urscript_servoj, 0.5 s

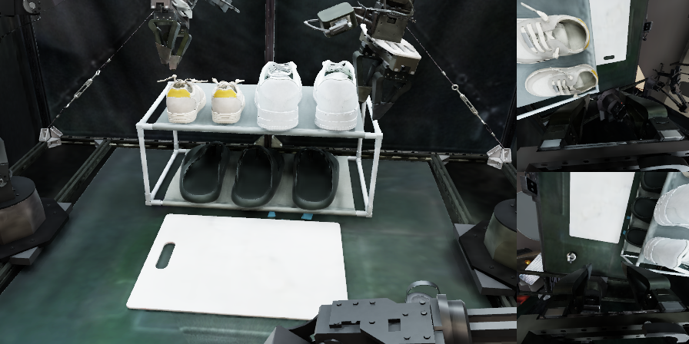R joints -1 -23 9 -1 89 -14, 12 -181 300, 0 21 -98, 97 22 5, 60. L joints 43 10 -25 -22 120 36, 183 185 308, -44 -2 -90, -90 1 44, 60. Camera -745 -72 582, 88 8 -48, 9 -100 1
servoj([-0.0159, -0.3963, 0.1577, -0.0151, 1.5472, -0.2495]) # right
rq_move(3) # right
servoj([0.7514, 0.1794, -0.4300, -0.3895, 2.0992, 0.6199]) # left
rq_move(5) # left

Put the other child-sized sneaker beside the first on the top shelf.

servoj([-0.0159, -0.3955, 0.1577, -0.0151, 1.5475, -0.2495]) # right
rq_move(0) # right
servoj([0.7763, 0.1126, -0.4213, -0.4208, 2.1080, 0.6018]) # left
rq_move(0) # left
